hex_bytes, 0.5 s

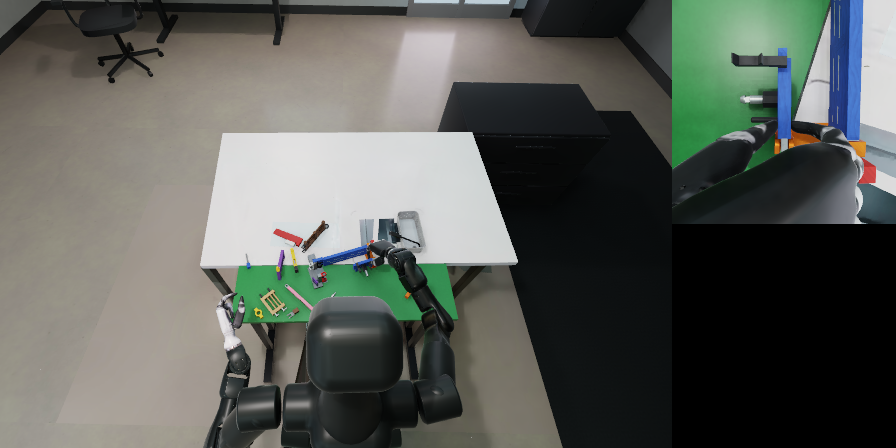R 142 1190 624, -30 95 -7, -31 -2 95, 11, tips 3 95 165, 2 129 183, -10 96 122, -27 101 119, -48 106 117. L -322 1081 434, 49 -21 85, -83 -40 38, 15, tips -4 106 162, -3 143 171, 7 110 114, 24 113 115, 42 111 114. Camera 1249, 1 83 56, 100 -1 0

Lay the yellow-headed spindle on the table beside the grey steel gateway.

8048077E67F87F67FEB907FF7E080D80082E80E800800800800800800800800800800800800800800800CA1800800800800800800800800800800800800800800800
